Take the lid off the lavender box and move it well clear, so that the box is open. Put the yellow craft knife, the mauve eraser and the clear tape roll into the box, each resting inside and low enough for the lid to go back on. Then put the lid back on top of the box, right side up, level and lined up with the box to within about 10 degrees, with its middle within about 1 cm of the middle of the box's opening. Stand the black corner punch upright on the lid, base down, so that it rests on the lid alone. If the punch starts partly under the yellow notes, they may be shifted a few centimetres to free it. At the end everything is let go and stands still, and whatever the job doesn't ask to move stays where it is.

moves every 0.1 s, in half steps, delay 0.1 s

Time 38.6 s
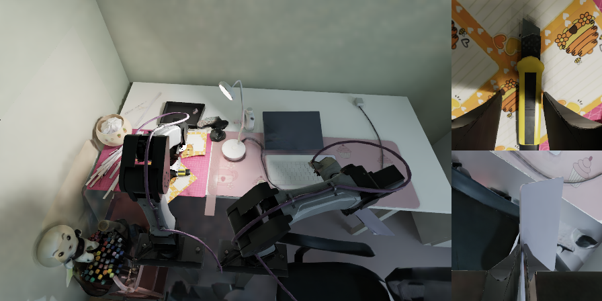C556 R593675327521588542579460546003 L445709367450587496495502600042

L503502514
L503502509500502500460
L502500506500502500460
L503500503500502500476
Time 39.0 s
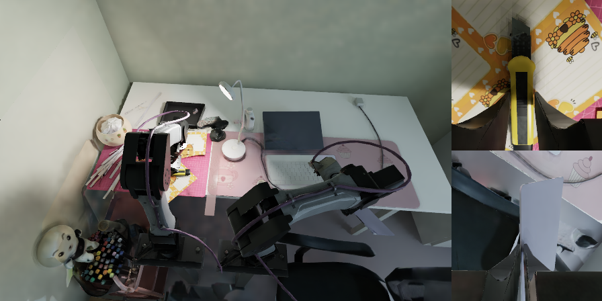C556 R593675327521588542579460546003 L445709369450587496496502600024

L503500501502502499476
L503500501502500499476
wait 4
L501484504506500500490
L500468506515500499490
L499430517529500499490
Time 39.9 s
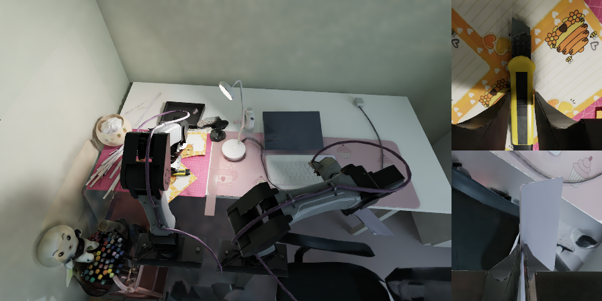C556 R593675327521588542579460546003 L445709369450587497496502600024

L502398525544500498490
L503398539542506498490
L502416550534510499490
L504452568518518502490
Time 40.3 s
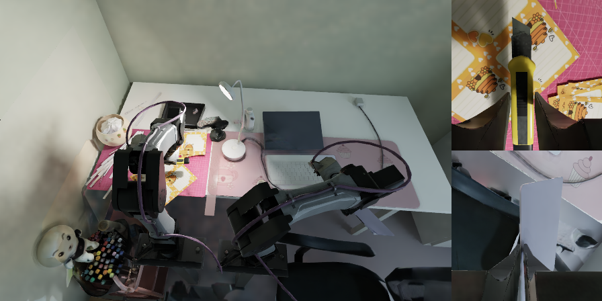C556 R593675327521588542579460546003 L445695374451586515497481598024

L505468583510524505490
L506484580504526505490
L505498577496528508490
L506500578494528508490
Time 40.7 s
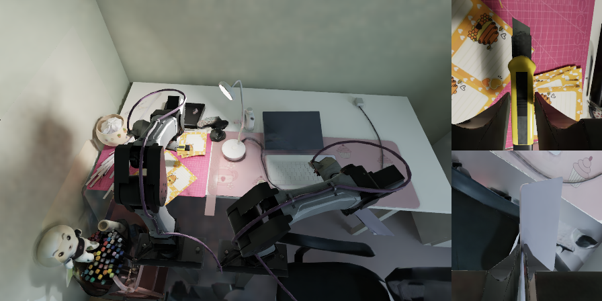C556 R593675327521588542579460546003 L446690388451583527507473596024

L506498585496528508490
L506498585496530508490
L506498585496530508490
L507500584496530506490
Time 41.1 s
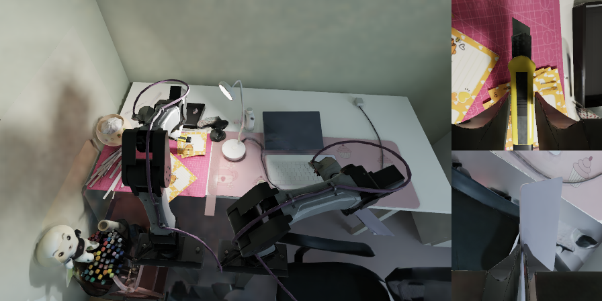C556 R593675327521588542579460546003 L446691401451581532521475595024

L510500585496532506490
L511502587496532506490
L510500585496532508490
L508502586496532508490
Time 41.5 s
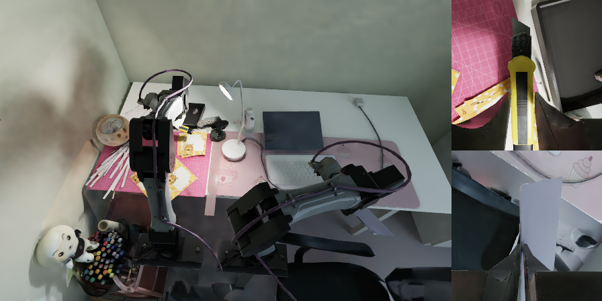C556 R593675327521588542579460546003 L447691416453580538535478591024

L508502586496532508490
L510502585496530506490
L507504584496530506490
L507506582494532506490
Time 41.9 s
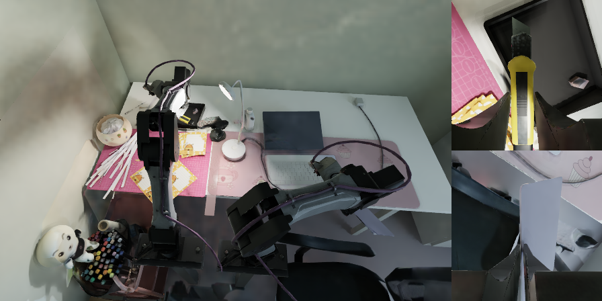C556 R593675327521588542579460546003 L448691431455578544548479585024

L506508574494530506490
L504522562491526505490
L503536552489522504490
L500552532486516503490
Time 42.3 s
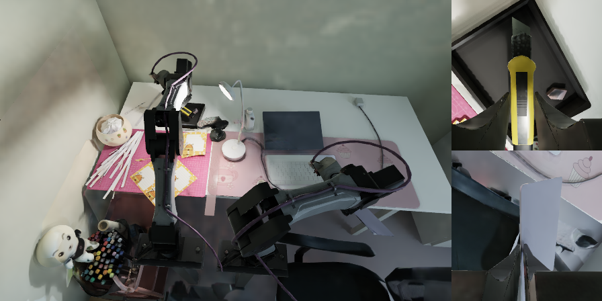C556 R593675327521588542579460546003 L450693444459577548560483578024

L500560513485510501490
L498552501487506498490
L498540501490504497490
L497530503493502498490
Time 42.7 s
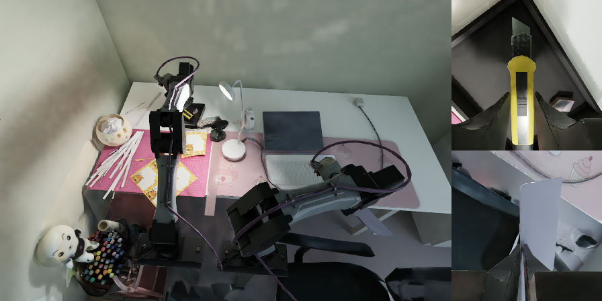C556 R593675327521588542579460546003 L450702446460580544564489576024

L496526501493502498490
L496526499495502497490
L497524499495502497490
L497524497495500497490
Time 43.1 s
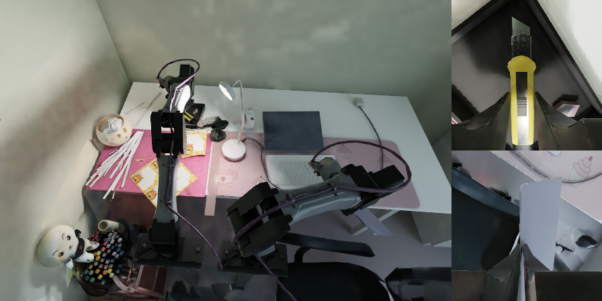C556 R593675327521588542579460546003 L450705446460581543564491576024

L497530497493500498490
L497532497493500498490
L495524497
L496514499
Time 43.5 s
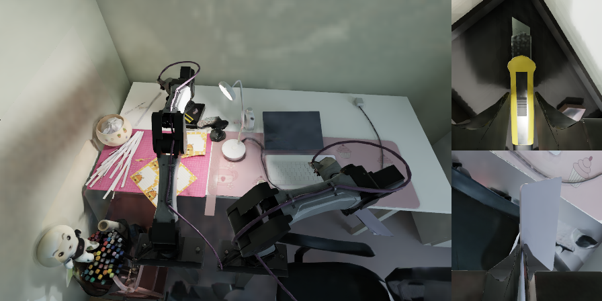C556 R593675327521588542579460546003 L450708446460582541564493576024

L497512499
L495512497
L495512497
L497512497
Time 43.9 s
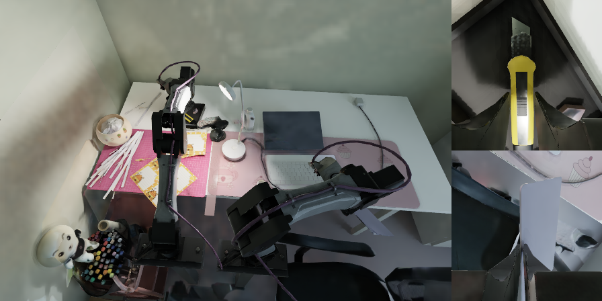C556 R593675327521588542579460546003 L450708446460582541564493576024

L497512497497500497514
L497512497497500497511
L497510497497500499509
L497504499
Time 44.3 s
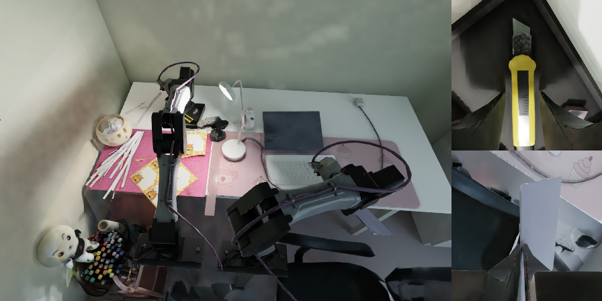C556 R593675327521588542579460546003 L450709446460583540564493577035

L501496502
L503494501
L503496501
L501496502
L500496500
L503496501
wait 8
L501482502504500499500
L501466502506500500500
L501430504515502499500
L502392506521502499500
L509378484523512500500
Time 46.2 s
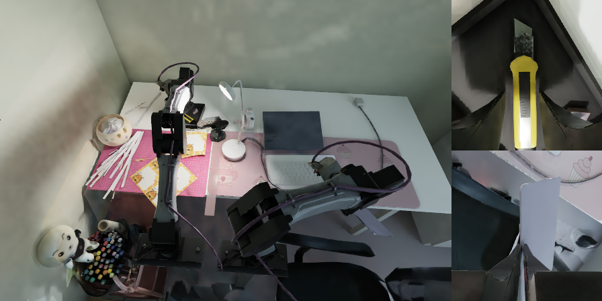C556 R593675327521588542579460546003 L449708446461582541564492576035

L516380467523522500500
L524414435511532502500
L529450418503540503500
L529480423497538505500
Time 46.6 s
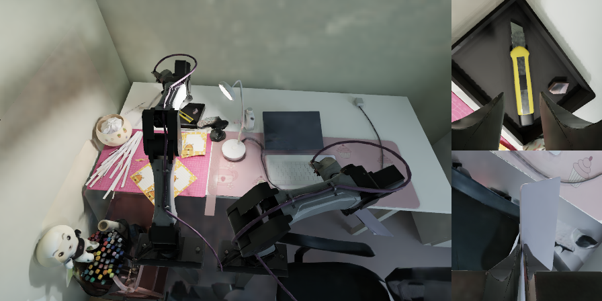C556 R593675327521588542579460546003 L451692441465576554571484569035

L534488419497540503507
L537484418499544504507
L538478424501540504500
L542470424503542503500
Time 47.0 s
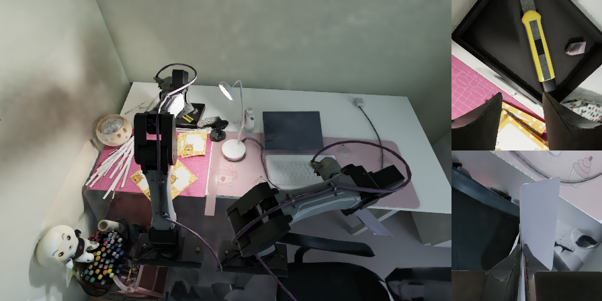C556 R593675327521588542579460546003 L453692429473577558582487555041

L545474421503546503500
L540480425501542504500
L541482423501544504506
L542484418501546504506
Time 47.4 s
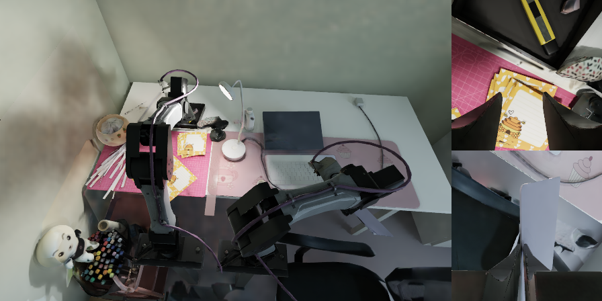C556 R593675327521588542579460546003 L458689417483576563592488538043

L540486425501542504500
L542484424503544503500
L543486420503546503500
L539490423503542503500
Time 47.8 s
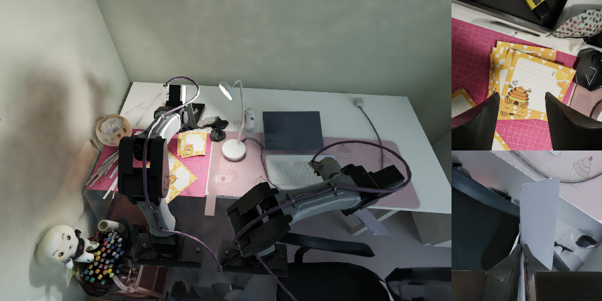C556 R593675327521588542579460546003 L462686406494576564597491520047

L546490425503544503506
L551494419503546503506
L547498427501540502500
L551500426501542502500
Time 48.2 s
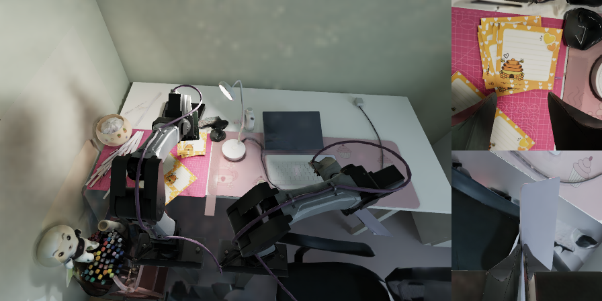C556 R593675327521588542579460546003 L467684395505575566600493501052

L558506423499544503500
L552510429498538501500
L558510434499540503505
L565512431499540503505
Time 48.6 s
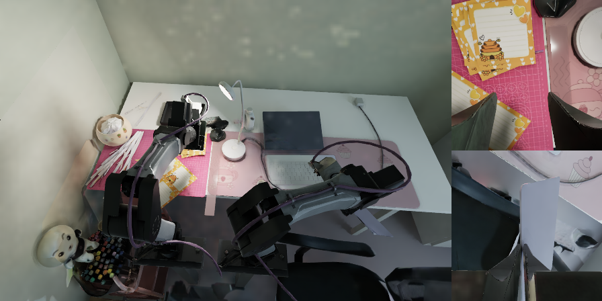C556 R593675327521588542579460546003 L474683386515575564598495482054

L561516437499536503500
L562516441498536501500
L567520441499536503500
L564520445496534501500
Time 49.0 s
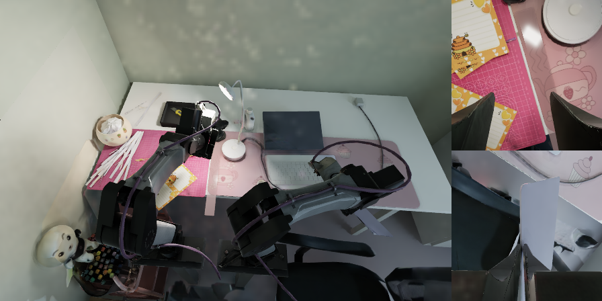C556 R593675327521588542579460546003 L484683378525575561593498464057

L567522448496532501500
L572524450499532503500
L570526451499530503500
L570528457499528503500
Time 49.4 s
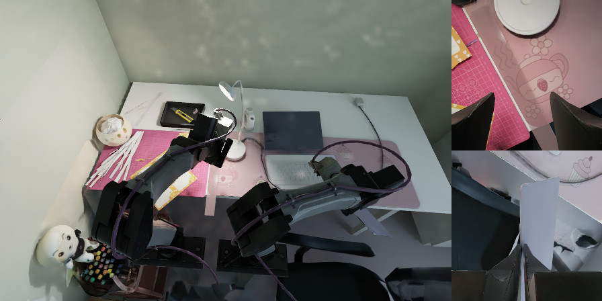C556 R593675327521588542579460546003 L496685372535576555585498448057

L572530463497526503500
L573536465496526506500
L574536470498526507500
L579526477501526504500
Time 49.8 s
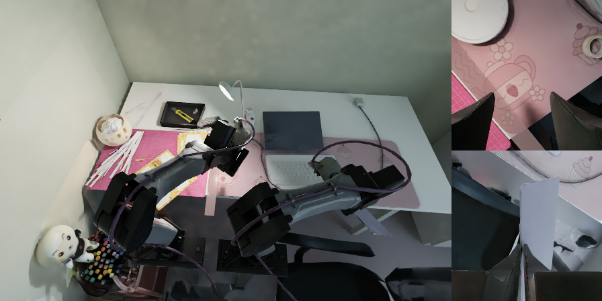C556 R593675327521588542579460546003 L509689366542577547575499434057

L582518481503526503500
L585512484504526501500
L583508484504524501500
L575510485504522501500
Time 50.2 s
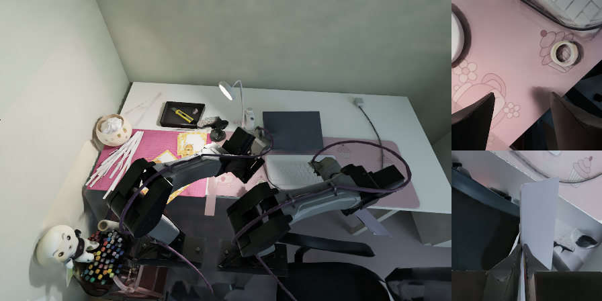C556 R593675327521588542579460546003 L523693362547579540564500424057

L556506490504516501500
L548504492504514501500
L544502493504514501500
L542502494504514501500
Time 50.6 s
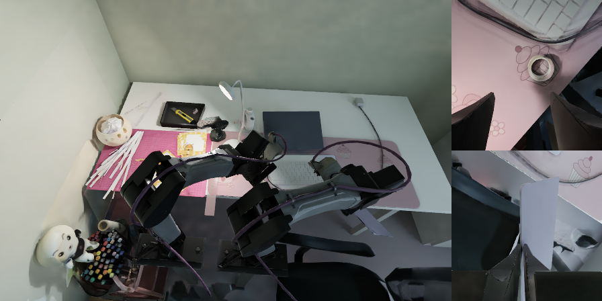C556 R593675327521588542579460546003 L531695359550579535557501418057

L538502493504512499500
L532500495504510499500
L530500494504508499500
L522500497503506497500
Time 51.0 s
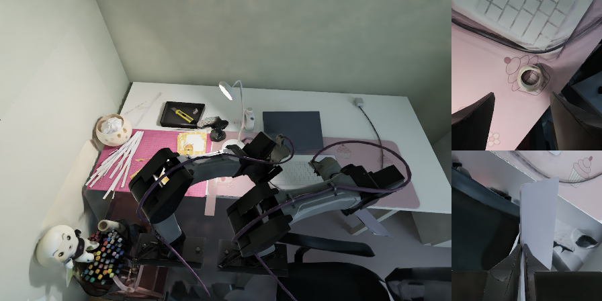C556 R593675327521588542579460546003 L536696358551580533552502415057

L522500497503506497500
L522500497501506497500
L525502494502508499500
L523500494502508499500
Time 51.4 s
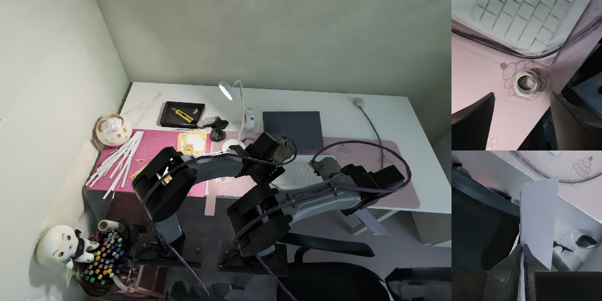C556 R593675327521588542579460546003 L538696358551580532551502414057

L519500494501506497500
L513500495
L511500494
L511500494
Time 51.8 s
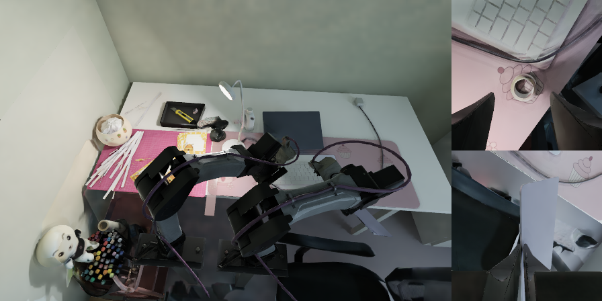C556 R593675327521588542579460546003 L540696358552580532549503413057

L511500494
L509500495
L507502496
L503502497
hold
